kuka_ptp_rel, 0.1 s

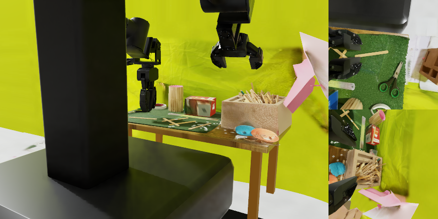R joints 47 -12 2 -118 -8 10 0, 268 -229 218, 80 12 -58, 14 -99 -1, 82. L joints 2 10 -36 -79 112 -39 61, 255 134 46, 0 0 -100, 99 10 0, 19. Camera -768 -576 310, 83 52 -21, 53 -85 0

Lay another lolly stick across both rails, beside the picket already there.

L: PTP_REL {A1 -0.14, A2 -0.03, A3 0.69, A4 0.64, A5 1.38, A6 -0.33, A7 -0.99}
L: GRIP(19.3)
